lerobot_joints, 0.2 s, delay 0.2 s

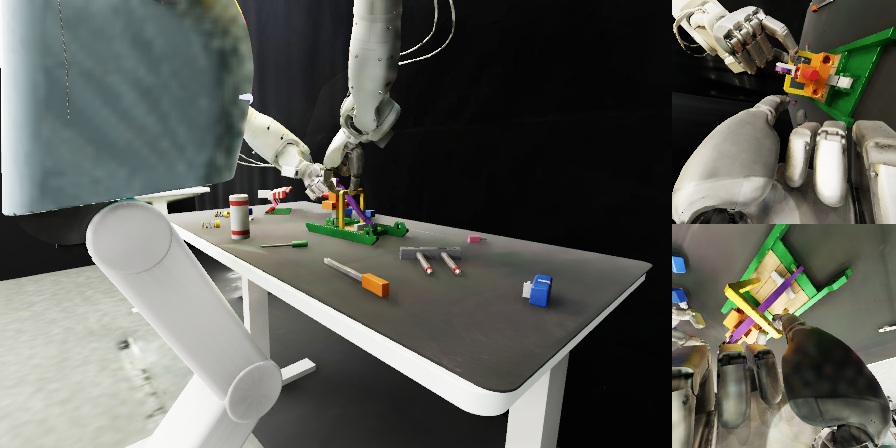R joints 117 -14 -60 88 -130 -33 8, 444 -27 111, 34 7 -94, 10 -99 -4, 19, tips -35 -81 200, -31 -104 198, -18 -75 101, 2 -78 93, 20 -85 82. L joints 80 -27 -29 43 -7 44 4, 509 83 110, -40 -91 -10, 50 -13 -86, 19, tips -44 86 194, -43 113 194, -21 77 100, 0 79 94, 18 86 83. Camera -139 -683 200, 63 75 -19, 77 -64 0
{"right_j1.pos": 116.9, "right_j2.pos": -13.8, "right_j3.pos": -60.3, "right_j4.pos": 88.2, "right_j5.pos": -129.6, "right_j6.pos": -32.6, "right_j7.pos": 8.4, "right_grip.pos": 20, "right_thumb_x.pos": -35.2, "right_thumb_y.pos": -81.4, "right_thumb_z.pos": 200.0, "right_index_x.pos": -30.9, "right_index_y.pos": -104.3, "right_index_z.pos": 198.4, "right_middle_x.pos": -17.5, "right_middle_y.pos": -75.4, "right_middle_z.pos": 101.5, "right_ring_x.pos": 2.3, "right_ring_y.pos": -77.6, "right_ring_z.pos": 93.4, "right_little_x.pos": 20.0, "right_little_y.pos": -84.8, "right_little_z.pos": 81.7, "left_j1.pos": 79.5, "left_j2.pos": -27.3, "left_j3.pos": -29.1, "left_j4.pos": 42.8, "left_j5.pos": -6.8, "left_j6.pos": 43.5, "left_j7.pos": 4.1, "left_grip.pos": 21, "left_thumb_x.pos": -43.9, "left_thumb_y.pos": 85.7, "left_thumb_z.pos": 193.6, "left_index_x.pos": -43.4, "left_index_y.pos": 113.1, "left_index_z.pos": 194.4, "left_middle_x.pos": -20.6, "left_middle_y.pos": 77.5, "left_middle_z.pos": 100.0, "left_ring_x.pos": -0.4, "left_ring_y.pos": 79.2, "left_ring_z.pos": 93.9, "left_little_x.pos": 17.9, "left_little_y.pos": 86.0, "left_little_z.pos": 82.7}

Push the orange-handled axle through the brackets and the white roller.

{"right_j1.pos": 118.6, "right_j2.pos": -13.3, "right_j3.pos": -61.4, "right_j4.pos": 89.4, "right_j5.pos": -128.6, "right_j6.pos": -33.0, "right_j7.pos": 7.9, "right_grip.pos": 22, "right_thumb_x.pos": -35.2, "right_thumb_y.pos": -81.5, "right_thumb_z.pos": 200.0, "right_index_x.pos": -30.9, "right_index_y.pos": -104.3, "right_index_z.pos": 198.4, "right_middle_x.pos": -17.5, "right_middle_y.pos": -75.4, "right_middle_z.pos": 101.5, "right_ring_x.pos": 2.3, "right_ring_y.pos": -77.5, "right_ring_z.pos": 93.5, "right_little_x.pos": 20.0, "right_little_y.pos": -84.8, "right_little_z.pos": 81.7, "left_j1.pos": 79.5, "left_j2.pos": -27.3, "left_j3.pos": -29.1, "left_j4.pos": 42.8, "left_j5.pos": -6.8, "left_j6.pos": 43.5, "left_j7.pos": 4.1, "left_grip.pos": 23, "left_thumb_x.pos": -43.4, "left_thumb_y.pos": 86.6, "left_thumb_z.pos": 193.2, "left_index_x.pos": -43.4, "left_index_y.pos": 112.9, "left_index_z.pos": 194.3, "left_middle_x.pos": -20.6, "left_middle_y.pos": 77.5, "left_middle_z.pos": 100.0, "left_ring_x.pos": -0.5, "left_ring_y.pos": 79.2, "left_ring_z.pos": 93.9, "left_little_x.pos": 17.9, "left_little_y.pos": 86.0, "left_little_z.pos": 82.7}
